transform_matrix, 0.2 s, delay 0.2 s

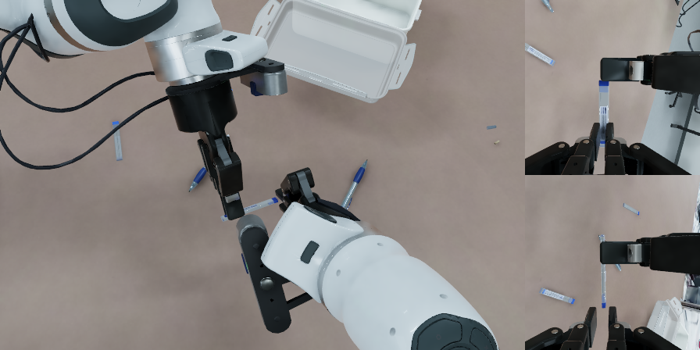R 265 -43 168, 65 28 -71, 66 25 71, 17. L 253 28 171, -67 -24 -70, -64 -29 71, 10. Camera 0 -3 799, 43 -1 -90, 0 -100 1
right matrix: -0.374 0.661 0.650 0.265 0.927 0.246 0.283 -0.043 0.027 0.709 -0.705 0.168; gripper: 0.017
left matrix: 0.373 -0.644 -0.668 0.253 -0.927 -0.286 -0.242 0.028 -0.036 0.710 -0.704 0.171; gripper: 0.010

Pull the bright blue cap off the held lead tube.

right matrix: -0.378 0.661 0.649 0.266 0.925 0.244 0.290 -0.037 0.033 0.710 -0.704 0.168; gripper: 0.016
left gripper: 0.008
